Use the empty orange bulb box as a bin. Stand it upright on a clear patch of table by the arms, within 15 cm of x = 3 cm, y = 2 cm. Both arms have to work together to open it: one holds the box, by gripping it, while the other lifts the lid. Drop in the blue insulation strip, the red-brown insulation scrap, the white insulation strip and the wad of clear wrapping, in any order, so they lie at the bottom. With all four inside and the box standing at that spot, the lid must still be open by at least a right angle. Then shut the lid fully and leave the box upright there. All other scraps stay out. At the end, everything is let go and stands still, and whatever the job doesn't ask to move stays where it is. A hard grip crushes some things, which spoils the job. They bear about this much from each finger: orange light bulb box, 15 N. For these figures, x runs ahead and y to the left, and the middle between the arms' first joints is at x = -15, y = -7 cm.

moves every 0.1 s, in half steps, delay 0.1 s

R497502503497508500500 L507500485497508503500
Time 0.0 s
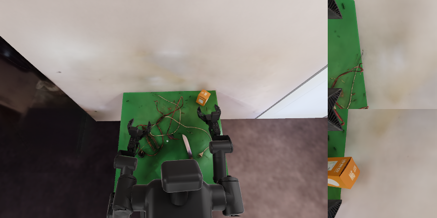C567 R577789385490529595599498511108e582784241 L463794360518531593598500481109e440779216

R493504504494516503500 L515498472496516507500
R479502507491526505495 L530496438490534515495
R477504511487536507495e450500540 L544498410484550521495e389444479
R469504513487538507493e475496555 L547494393480558525493e374430487
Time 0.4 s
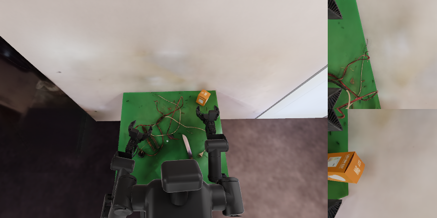C567 R577792386509536593600500490105e576784245 L469793348536540584591506459106e429773214

R470504515486538505495 L550496388480562528495
R471516519486536505495 L552492387481562526493
R473522526489532505500 L553494385481562526495
R480536531489530505500 L552492387481564526493
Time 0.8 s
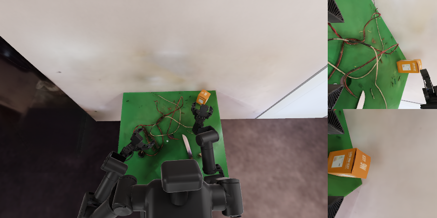C567 R573796389535547581592502460099e572781259 L482792322560562550557511418098e405757220

R482544536487530504500e501474576 L552492387481564526495
R486550538489528503500 L549490395484560527494
R492550541492524500500 L550490396483560525500
R491538531493516501500 L543492415487552521495e471454620
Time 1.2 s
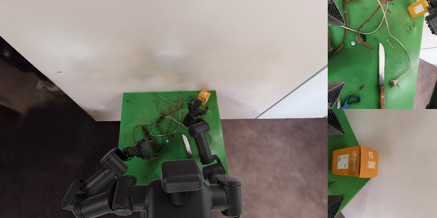C567 R571806395548553570583500444099e571777270 L491792302563576517521504402092e395747234

R491522522496510501500 L532492436491542517500e491472606
R495506513 L522494457494528511500
R496502504 L515494475498518507500
Re521494510 L507496490500508503500
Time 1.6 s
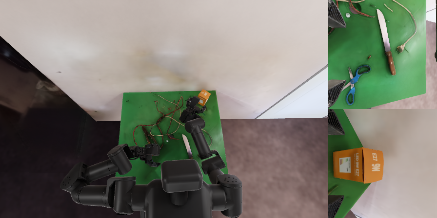C567 R570809398550555567580500440099e571773277 L496791291558582499499500400089e393743251

Re521494510 L504496499
R506496503 L503498500
L501500499
hold
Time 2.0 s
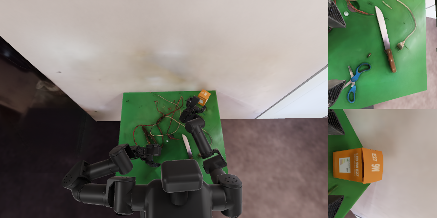C567 R570809398550554567580500440099e572773278 L497790291557582499498500400089e393743252

hold
hold
hold
hold
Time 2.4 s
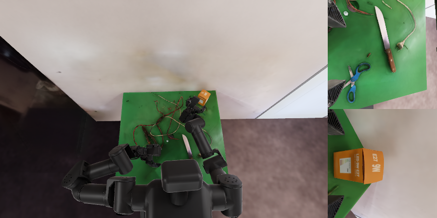C567 R570809398550554567580500440099e572772278 L497790291558582499498500400089e392742251

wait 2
R508512514499500501495 L486502505
R518522527499498501495 L471504511
R529534544496498501495 L449510519499502501500
R536542554496498501495e519462551 L439512520499504501500
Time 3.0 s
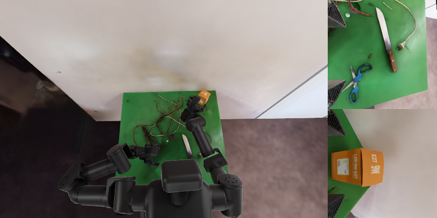C567 R573813403549556567581500442094e573770282 L493790293558581498496501400089e390735248

R536540552499498501500e517458553 L432514524497504503500
R537532547499496499500 L434514521e485450464
R525532537 L449514516499500501500e498502460
R519530532 L469510508
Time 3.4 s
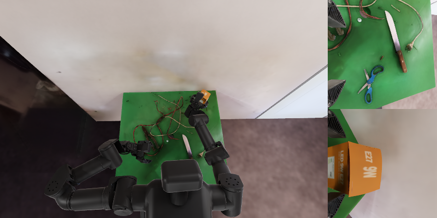C567 R580822413547557567582500443091e573762291 L480792297557582496493501400089e386724242

R511526523 L484506504
R511522517 L493502504
R503510511499500499495
R498502504499500499495
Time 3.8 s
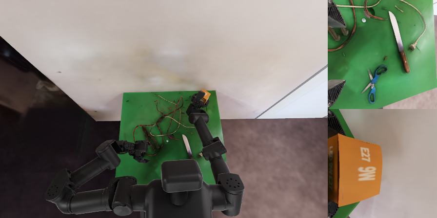C567 R582826416547558567582499442089e570757295 L479793297558582496493500400089e386725239

R494498503500500500494e507494504
R497500500500500500494e508496503
R503496503502498496494
R501498501501498499494
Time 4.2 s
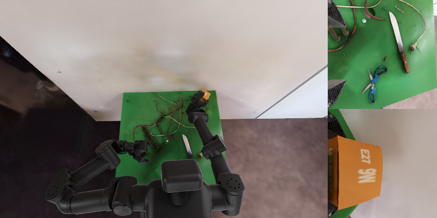C567 R582825416547557567582499443082e570756296 L479793298558582497494500400089e386725239

R496502498500500503494
R499502499499500501494
R503500500500500500494
R503500500501500499494
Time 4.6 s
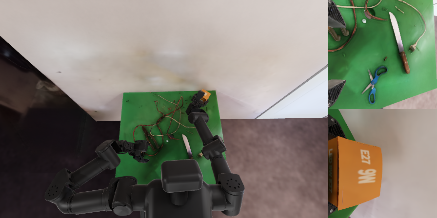C567 R582825416547557567582500443075e570756296 L479793298558582497494500400089e386725239

R503500500500500500494
hold
hold
hold
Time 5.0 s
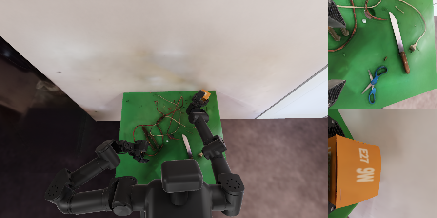C567 R582825416547557567582500443074e571757296 L479793298558582497494500400089e386725239

R499502499500500500507
R496484496
R495466491500496500500
R488426487503488500500
R484400477503484500500
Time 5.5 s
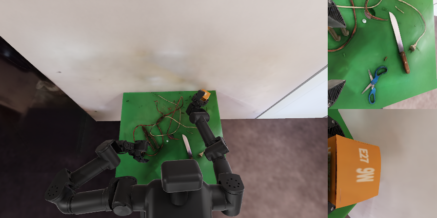C567 R580816413544558568585499447074e580761290 L479793298558582497494500400089e386725239

R464410454503472500500
R449434432503462500500e600524437
R437472405501454499500e605524422
R429490394501446499500
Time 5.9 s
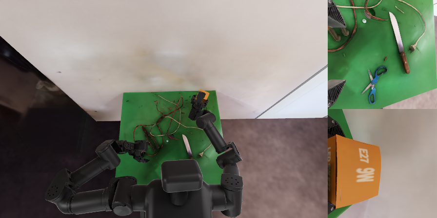C567 R568805399522558578596500473074e599765278 L479793298558582497494500400089e386725239

R419504384500444500500
R423502385501444499500
R419502384501444499500
R423500382501446499500
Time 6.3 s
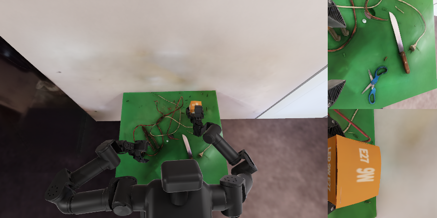C567 R552806375489558581599500513074e616763264 L479793298558582497494500400089e386725239

R422500384500446500500
R423500385500444500500e552470453
R423500385501444499500e543472458
R425498387501448499500
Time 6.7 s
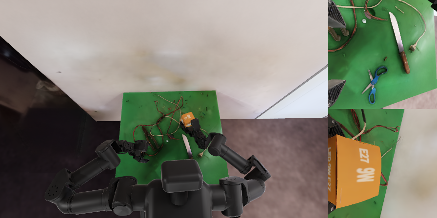C567 R537806355462557572589500546074e626758257 L479793298558582497494500400089e386725239

R423498385501448499500
R423498385500446500500
R423500385500446500500
R422496389501446499500
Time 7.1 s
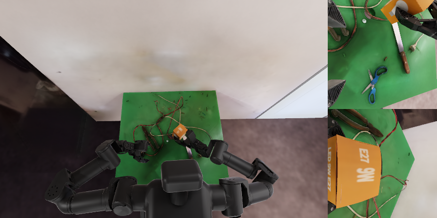C567 R519806328435558549561500579074e631753254 L479793298558582497494500400089e386725239

R419494387500446500500
R420494388501446501500
R429504399503450500500
R431514408501456501500
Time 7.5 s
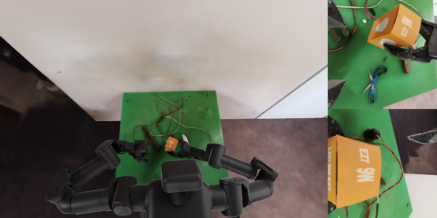C567 R505808306422558523528500596074e630753255 L479793298558582497494500400089e386725239

R445534428501468501500e473532501
R460556447501476501500e472536494
R471566458499484501500
R477564467499488501500
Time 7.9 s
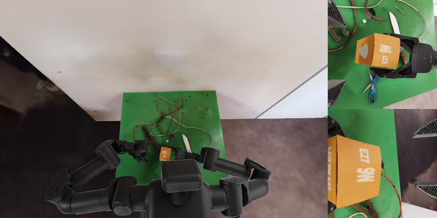C567 R497818296419557510512500599074e626758256 L479793298558582497494500400089e386725239

R485546481500492500500
R492534491
R494520500
R497518500
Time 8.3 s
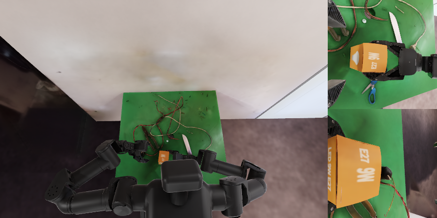C567 R496825294419558508510500600074e624761255 L479793298558582497494500400089e386725239

R497510500
hold
hold
hold
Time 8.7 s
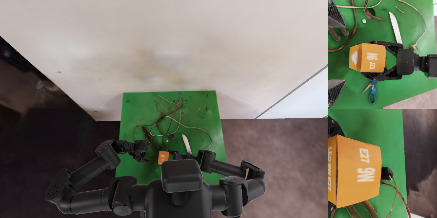C567 R495825294418557508510500600074e623761255 L479793298558582497494500400089e386719244

L518506496501502504500
L535512494501504507500
L561524483501510516500
L574538482499512525500e603334734
L588542468498516521500e618426698
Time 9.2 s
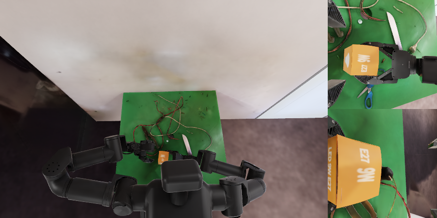C567 R495825294418557508510500600074e623761255 L490797297550586497492501400089e393698268

L577540470500514514500
L550538483500506508500
L533536488498504504500
L520538492
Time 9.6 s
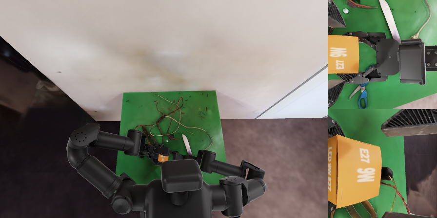C567 R495825294418557508510500600074e623761255 L502805294544590494486501401089e410693294

L519542493
L514536495
L513530496
L507516499500500500495
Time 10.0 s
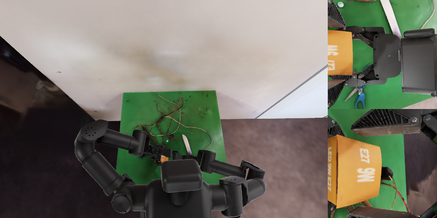C567 R495825294418557508510500600074e623761255 L505811293544590494486500401088e414696298

L503506497500500500495
L501500501501500501495
L500500500501500501495
L500500500500500500495
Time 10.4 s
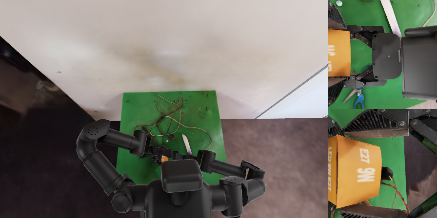C567 R495825294418557508510500600074e623761255 L505812293544590494486500401082e415697299

L500500497500500500495
L499500499500500500495
L499502499500500500495
L499502499499500501495
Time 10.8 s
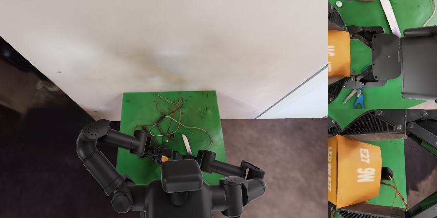C567 R495825294418557508510500600074e623761255 L505812293544590494486500401077e415697299

L500500500500500500495
L500500500500500500495
L500500500500500500495
L500500500500500500508
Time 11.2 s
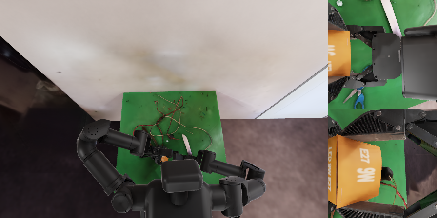C567 R495825294418557508510500600074e623761255 L505812293544590494486500401076e415697299

hold
hold
hold
L500492500499500493500
L500484500499500487500
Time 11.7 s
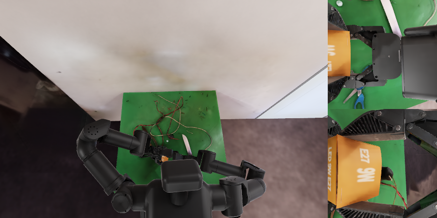C567 R495825294418557508510500600074e623761255 L505811293545589494486500401076e413698297

L497470500498500477500
R506506500 L496460501496500470500
R507506502 L484456504495498463500
R506504503 L474456505497498459500
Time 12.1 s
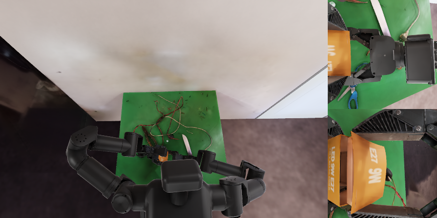C567 R496826293419558508510500600074e623761255 L504804293562578491484501401076e400701283

R498496504 L462464506495496457500
R498494504 L457472508494496459500
R498496504 L453484509494496459500
R500498506 L449492510494496459500
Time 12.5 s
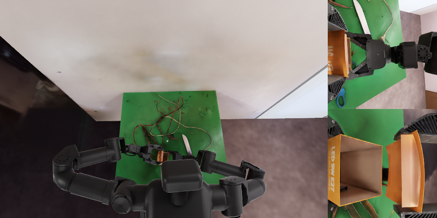C567 R496826293419557508509500600074e623761255 L497797293583554489485503401076e389710265

R500500503 L447506509494496462500
L449516507495496463500
L460522505495498474500
L473524504495498486500
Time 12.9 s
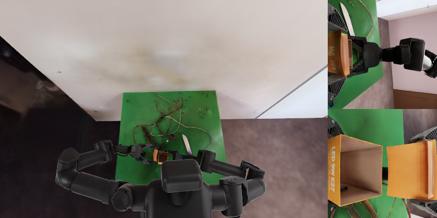C567 R496826294419558508510500600074e623761255 L489797295595530489487504401076e389716266

L487516501497500494500
L493510498
R497496500 L497506500
R497496500 L499504499
